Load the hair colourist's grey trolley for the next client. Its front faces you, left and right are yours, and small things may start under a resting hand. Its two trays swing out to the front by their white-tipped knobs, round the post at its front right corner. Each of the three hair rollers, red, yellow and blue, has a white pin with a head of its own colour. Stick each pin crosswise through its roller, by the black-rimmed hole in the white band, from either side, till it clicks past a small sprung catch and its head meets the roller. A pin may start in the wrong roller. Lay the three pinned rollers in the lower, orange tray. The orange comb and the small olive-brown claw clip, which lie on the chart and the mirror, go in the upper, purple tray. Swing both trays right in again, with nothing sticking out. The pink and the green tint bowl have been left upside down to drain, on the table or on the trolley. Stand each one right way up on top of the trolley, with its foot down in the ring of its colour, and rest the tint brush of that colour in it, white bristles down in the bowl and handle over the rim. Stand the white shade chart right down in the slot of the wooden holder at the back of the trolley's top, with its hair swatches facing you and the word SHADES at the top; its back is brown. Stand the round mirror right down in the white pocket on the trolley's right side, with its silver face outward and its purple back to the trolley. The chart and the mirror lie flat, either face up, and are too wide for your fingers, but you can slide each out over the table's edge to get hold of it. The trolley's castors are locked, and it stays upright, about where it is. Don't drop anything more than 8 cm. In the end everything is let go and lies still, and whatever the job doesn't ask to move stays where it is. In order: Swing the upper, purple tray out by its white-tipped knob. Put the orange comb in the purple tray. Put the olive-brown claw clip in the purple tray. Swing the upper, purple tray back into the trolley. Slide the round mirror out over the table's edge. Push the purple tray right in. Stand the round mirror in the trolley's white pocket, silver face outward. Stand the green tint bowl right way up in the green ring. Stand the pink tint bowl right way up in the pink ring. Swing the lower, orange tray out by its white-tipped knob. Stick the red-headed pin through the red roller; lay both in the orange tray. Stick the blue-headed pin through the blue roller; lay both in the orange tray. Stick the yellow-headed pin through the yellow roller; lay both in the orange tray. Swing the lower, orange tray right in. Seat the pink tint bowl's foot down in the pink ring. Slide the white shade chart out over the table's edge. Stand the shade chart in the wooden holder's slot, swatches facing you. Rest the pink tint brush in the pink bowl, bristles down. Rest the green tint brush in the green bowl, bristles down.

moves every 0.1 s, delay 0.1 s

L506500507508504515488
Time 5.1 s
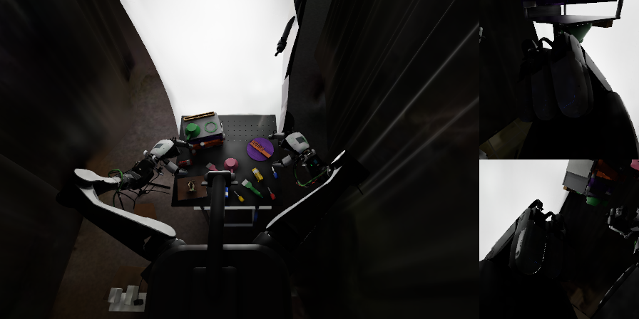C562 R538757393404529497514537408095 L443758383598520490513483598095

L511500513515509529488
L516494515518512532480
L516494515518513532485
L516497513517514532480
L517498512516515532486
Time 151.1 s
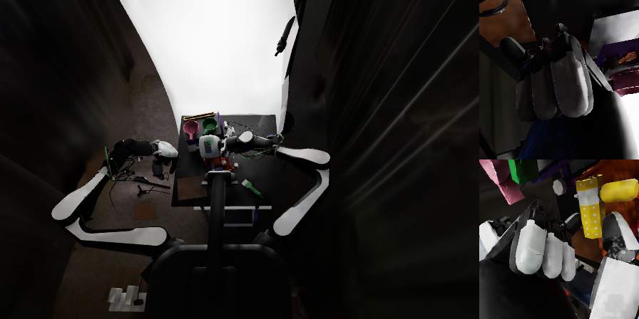C562 R468766395485599496599515501025 L420763369535566433558540571033

R497499498 L504498505
R498499498 L504499505
R498499499 L504499505
L502499504
L502500502
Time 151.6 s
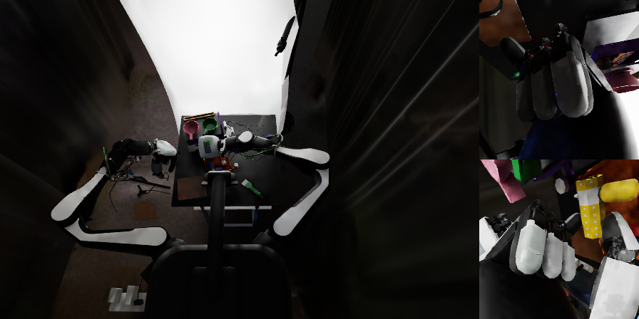C562 R468765395485599496599515501025 L421763369537566434558539572033

L502500501
hold
hold
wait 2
R499508499
R497514498500501500490
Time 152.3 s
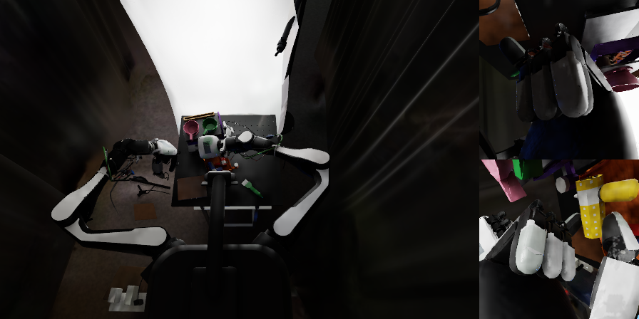C562 R467765395484599497599516502025 L421763370538566435558539572033

R496516496
R498513497
R499510499
R500509501
R500509500
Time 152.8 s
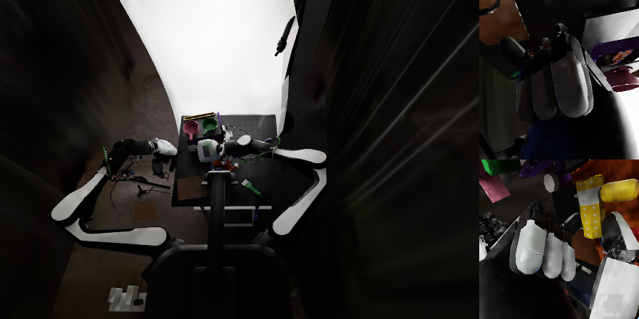C562 R466771393485599496599515502025 L421763370538566435558539572033

R501509500
R501509500
R501510500
R500506500
R500503499
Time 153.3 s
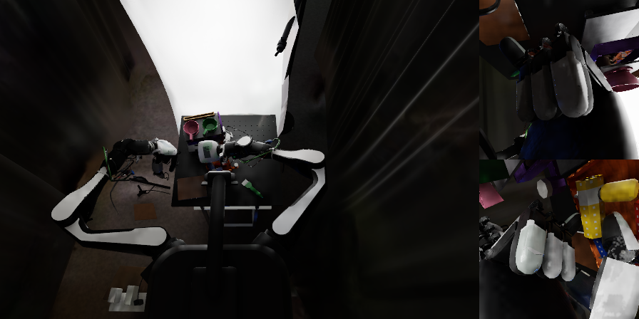C562 R466774394484599496599516502025 L421763370538566435558539572033

hold
hold
hold
R500501500500501500514
R500501500500501500511
R509482501499501501507
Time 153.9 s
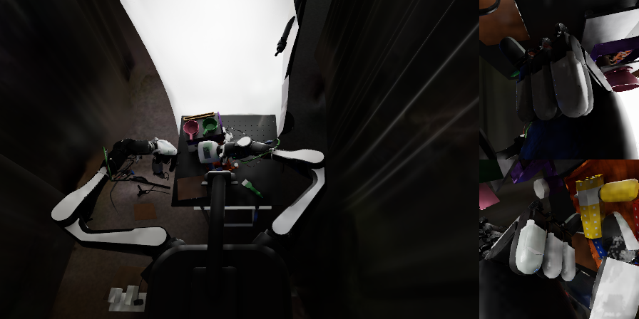C562 R466774394484599496599516501026 L421763370538566435558539572033

R517463501498502502500
R520468504491510510512
R520484508484519517512
R521501505475526520518
R521506503473528521516
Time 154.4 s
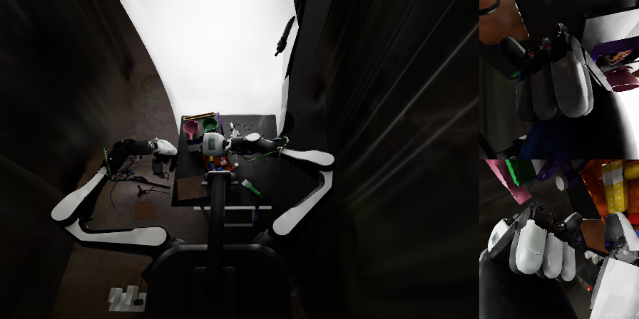C562 R471764394464591481592532479033 L421763370538566435558539572033

R518505502472530520521
R517505501470532520517
R516505500468534519522
R516506499467535517518
R517506499464536516522
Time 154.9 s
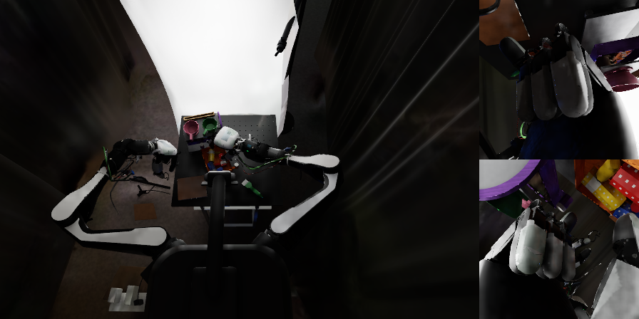C562 R477765396432568473563535431054 L421763370538566435558539572033

R517506499462537516518
R518507498459537514522
R518506498457537514518
R518506497453537515520
R518506496450537516516
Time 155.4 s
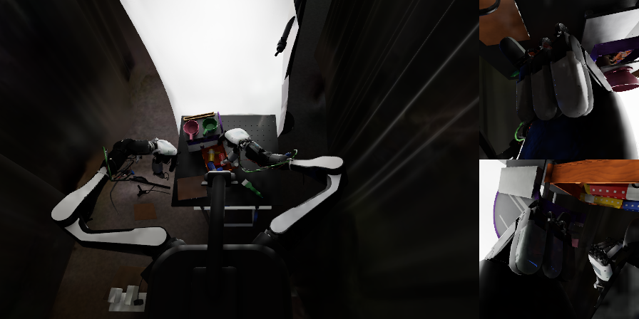C562 R483768397414547481523503403077 L421763370538566435558539572033

R516504495447536519513
R516504494445535521509
R515503494442535524507
R515502495440535528505
R511499496451529524505
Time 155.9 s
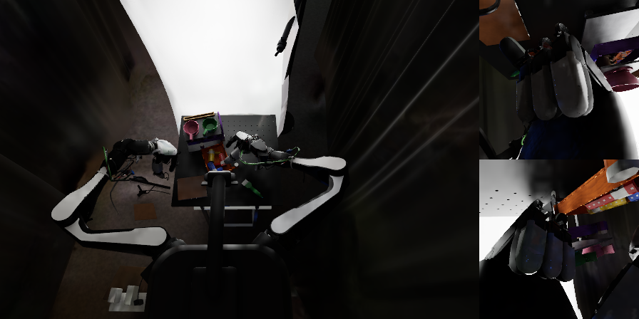C562 R489772397405529494493458410086 L421763370538566435558539572033

R506495497463522521500
R501492498474516517500
R499492501485510512500
R499494503495505506500
R501498502
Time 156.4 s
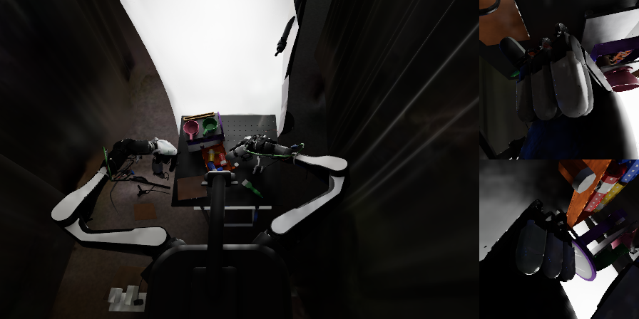C562 R490771396401512506487429431086 L421763370538566435558539572033

hold
hold
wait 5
R494500498
R489500496
R486501494500500499500
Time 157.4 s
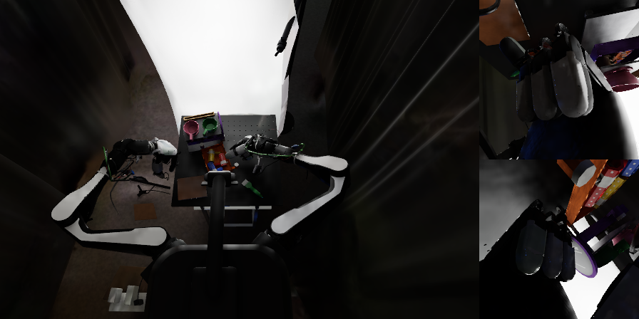C562 R490770397401511508486429431086 L421763370538566435558539572033

R482501492500501500500
R481501492500503500500
R482501492500504499500
R482502492500505499500
R481501493500505499500
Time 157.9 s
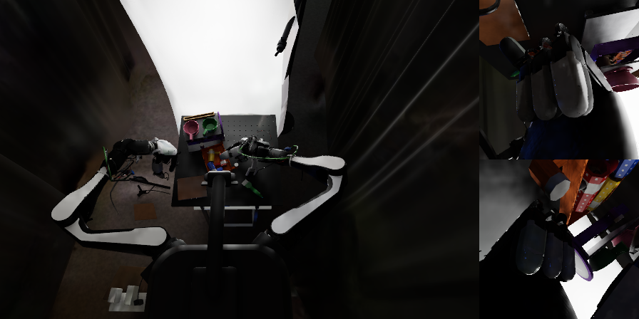C562 R484770395402512519479429433086 L421763370538566435558539572033

R479501493500504499500
R476500493500504500500
R473499493500504501500
R472499493500504501500
R472499494500504501500
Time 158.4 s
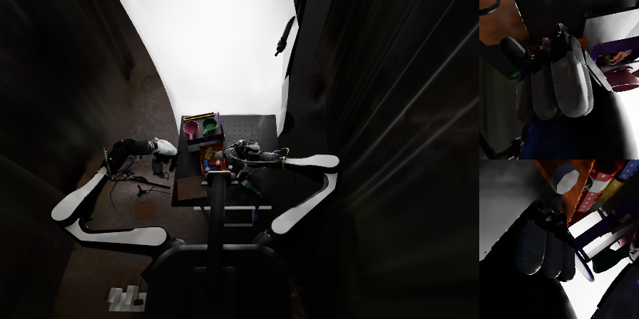C562 R479771396406513532468430437086 L421763370538566435558539572033

R473499496500504501500
R474498497500504501500
R475498499500504501500
R476499501500504501500
R475498501500504501500
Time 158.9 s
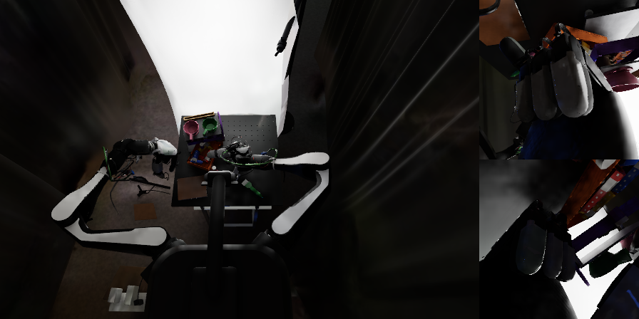C562 R472771397411514544460430441086 L421763370538566435558539572033

R475498502500505501500
R476498503500505502500
R477498505501505502500
R479498505501504501500
R483498501
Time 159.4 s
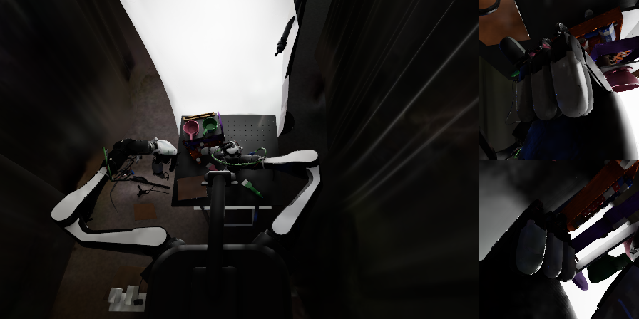C562 R466771401417513555453430446086 L421763370538566435558539572033

R485498502500502501500
R486498503500503501500
R487498504500503501500
R488498502
R489498503500500501500
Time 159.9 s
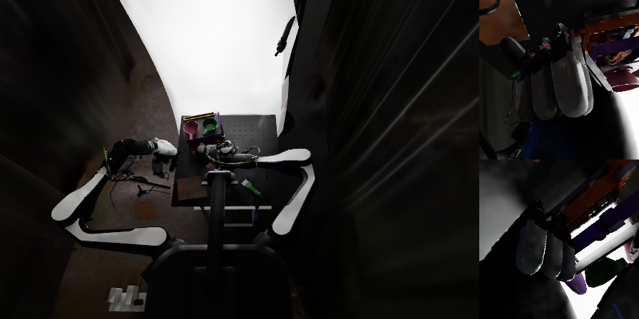C562 R463771403421514559450430450086 L421763370538566435558539572034

R490498504501501501500
R491497506
R492497505
R493497504
R494497503
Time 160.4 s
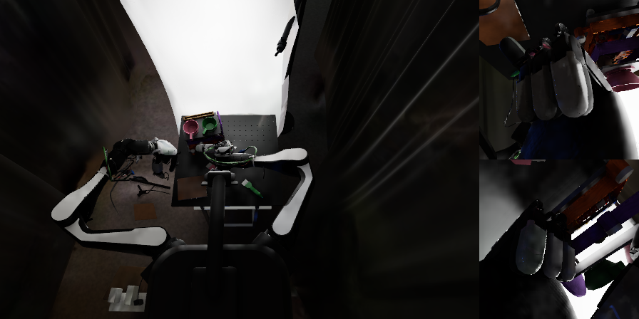C562 R462772404422514561449429451086 L421763370538566435558539572034

R495497502
R495496502
R495496502
R495496502
R495496502
R495497502
R497492490 L504491508512495500500
R499486478 L508482516524490501500
R499489481 L511476519532490502500
R501497491 L509476520534492504500
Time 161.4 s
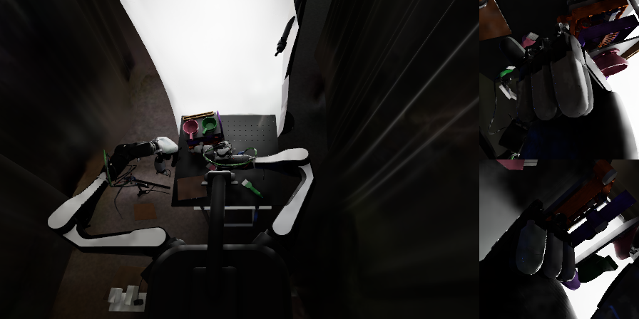C562 R460768399420511559452429449086 L425758375541580457549520585034

R502500500 L514471522534497504500
R502500501 L518467524534503504500
L516473523530510504500
L514481523526515504500
L511491524519521501496
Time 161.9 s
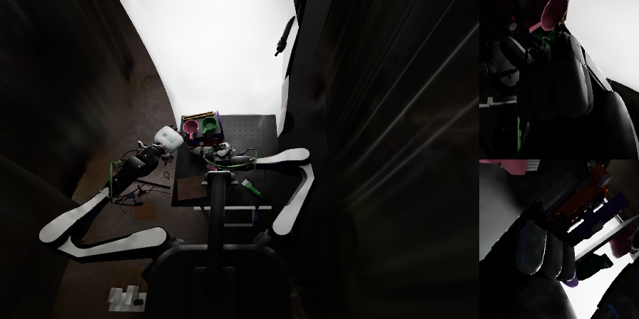C562 R460768399420512560451429449086 L434744387538592502553476581034

L506498527518528504500
L507499531516534507500
L510499530512535507500
L512498533507534509500
L515499533503534511500
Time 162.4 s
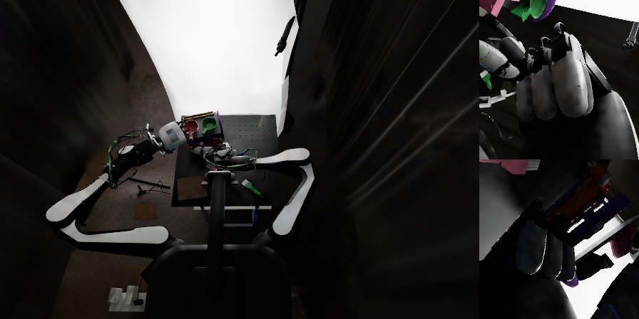C562 R460768399421512560451429449086 L438743398533594500587469539034

L516501534499531517500
L518503532494527520500
L515500522497516513500
L512498511500507504500
L504499502
